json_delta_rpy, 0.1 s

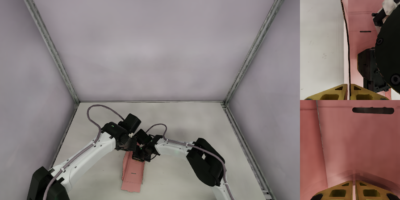R 295 113 16, 6 48 -87, -12 -87 -49, 0. L 296 142 166, 33 -2 -94, -15 -99 -3, 1. Camera -73 42 861, 70 -2 -71, -1 -100 1

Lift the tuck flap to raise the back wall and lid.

{"left": {"position": {"x": -0.5, "y": -0.7, "z": -0.2}, "rotation": {"roll": 0.2, "pitch": 0.0, "yaw": -0.2}, "grip": 0.00}}
